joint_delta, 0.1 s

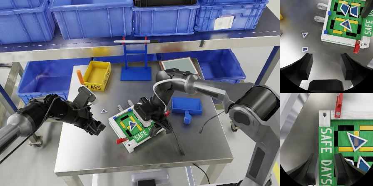R joints 37 103 -74 19 63 -91, 238 -34 49, -14 27 -95, 87 49 1, 28. L joints -20 70 -44 -22 41 43, 258 147 98, 36 -40 -84, -76 -65 -2, 55. Camera -196 19 736, 67 -4 -75, -7 -100 -2

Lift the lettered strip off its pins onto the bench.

R491503487497486557472 L500500500500500500501
